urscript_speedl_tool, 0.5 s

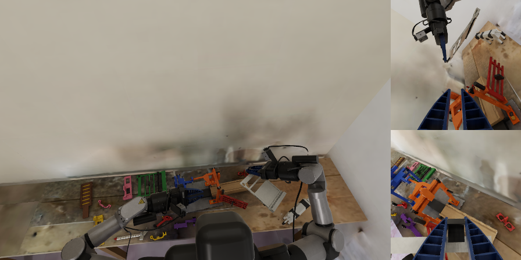R 253 935 517, -72 57 39, 64 34 68, 24. L -4 911 384, 96 14 26, 5 79 -61, 15. Camera 1203, -2 76 65, 100 3 0

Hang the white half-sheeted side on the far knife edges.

speedl(in_tool([-0.011, -0.179, 0.138, 0.60, -0.32, -0.30]), a=5) # right
rq_move(255) # right
speedl(in_tool([0.026, 0.004, 0.116, -0.38, 0.13, 0.62]), a=5) # left
rq_move(218) # left
